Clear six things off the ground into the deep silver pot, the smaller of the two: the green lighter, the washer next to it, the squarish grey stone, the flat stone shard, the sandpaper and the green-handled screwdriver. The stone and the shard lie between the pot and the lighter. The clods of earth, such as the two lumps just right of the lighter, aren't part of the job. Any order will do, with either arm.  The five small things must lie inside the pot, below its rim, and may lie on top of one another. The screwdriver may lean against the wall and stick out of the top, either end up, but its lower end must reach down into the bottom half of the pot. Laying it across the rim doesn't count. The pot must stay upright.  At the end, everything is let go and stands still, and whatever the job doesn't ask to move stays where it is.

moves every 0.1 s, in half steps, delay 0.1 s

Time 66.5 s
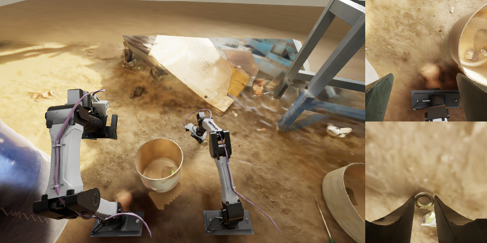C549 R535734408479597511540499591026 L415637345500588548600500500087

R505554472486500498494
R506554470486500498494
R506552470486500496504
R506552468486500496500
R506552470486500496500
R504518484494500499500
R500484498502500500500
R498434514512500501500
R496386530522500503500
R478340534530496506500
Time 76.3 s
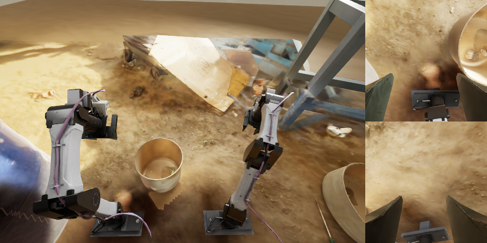C549 R599663376504596528592508462059 L415637345500588548600500500087

R651500434506596501500
R648514426504594502500
R645524419501594504500
R636536408497592508500
R635544404497592508500
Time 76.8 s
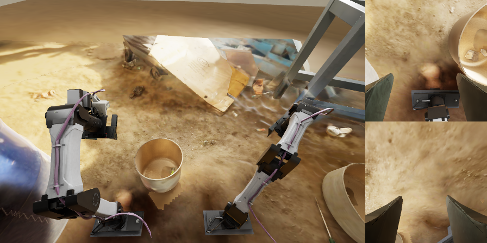C549 R628663360519595524552511415059 L415637345500588548600500500087

R628542397499590506500
R624534390500590502500
R616530379500590502500
R610538375500588502500
R605536368500588500500
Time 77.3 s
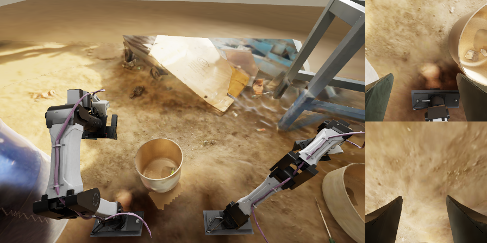C549 R652670338524597510495511401059 L415637345500588548600500500087

R598534363500586500500
R586538355498586502500
R581538351498586500500
R571534346498584498500
R566528343499584496500
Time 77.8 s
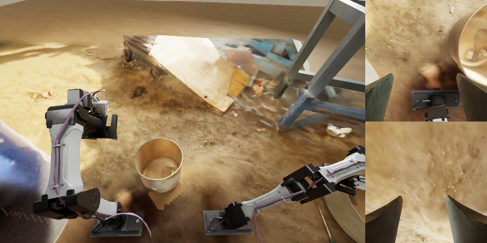C549 R669678310523597496442510419059 L415637345500588548600500500087

R554530339497582496500
R546534336497582496500
R537534333497582496500
R525538330496582498500
R523554334497580496500
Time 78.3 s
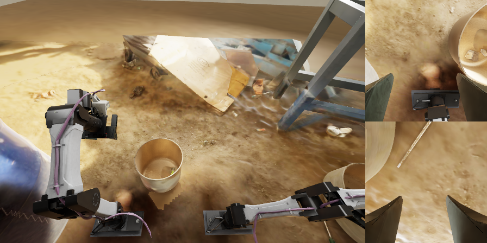C549 R677683278519597484409511460059 L415637345500588548600500500087

R524566338495578493500
R519592363495572495500
R518620387496566498500
R511630427498552500500
R506624454498540500500
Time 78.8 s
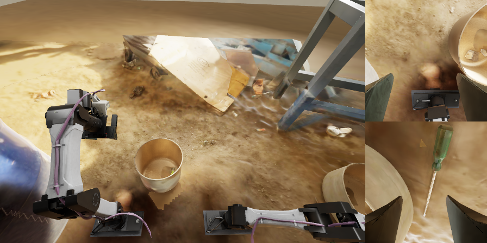C549 R685699250518595475402520508059 L415637345500588548600500500087

R499594474498528502500
R495572479498520502500
R492546481496514503500
R488532482495510505500
R490522483495506505500
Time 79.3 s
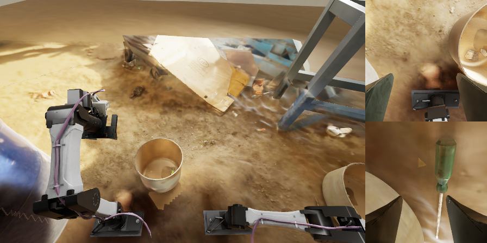C549 R686710249517595473404522519059 L415637345500588548600500500087

R490520483497504506500
R490520485497504506500
R490520485497504506500
R490520483497502506500
R490520485497502506500
R490520485497502506500
R490520485497502506500
R490520485497502506500
R490520485497502506500
R490520485495502505500
R492514487
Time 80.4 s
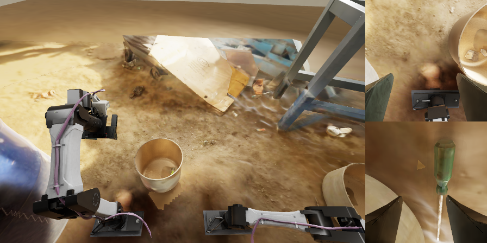C549 R686712248515595473404521521059 L415637345500588548600500500087

R495508491
R499504494
R499504496
R499504496
R499504496
R499504496
R499504496
R498502498
R498504498
R498502498
R498502498
R496508498
R497514496500500504500
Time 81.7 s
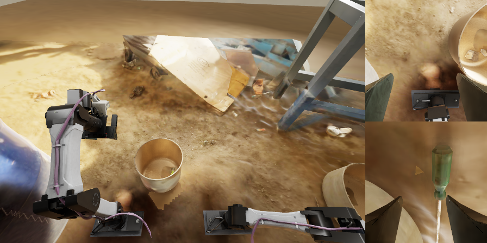C549 R685713247514595471404521521059 L415637345500588548600500500087

R495516495
R497516496
R497512496498500504500
R497510496
R497514496
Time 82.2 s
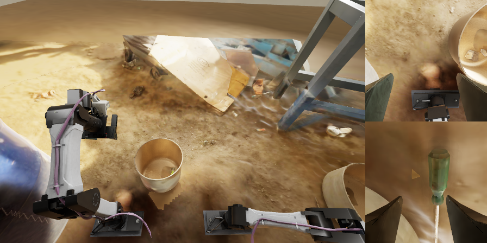C549 R685716247512595471404519521059 L415637345500588548600500500087

R497516496498498504500
R497516496
R495518495497498506500
R495516495497498506500
R497514496
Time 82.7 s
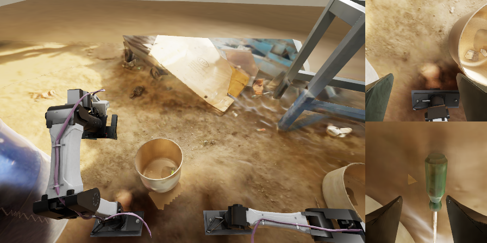C549 R684719247510595470404517521059 L415637345500588548600500500087

R499512496
R499510496498496504500
R497510496
R497514496498496504500
R497514496
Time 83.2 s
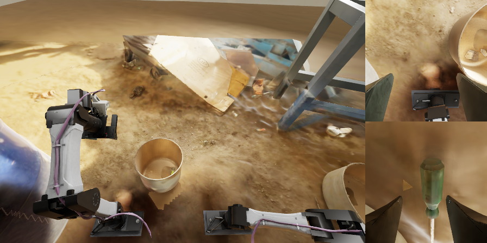C549 R683722246508595470403515521059 L415637345500588548600500500087

R497514496498496504500
R492516497499498506500
R492518497499498506500
R494512497
R496510498500498504500
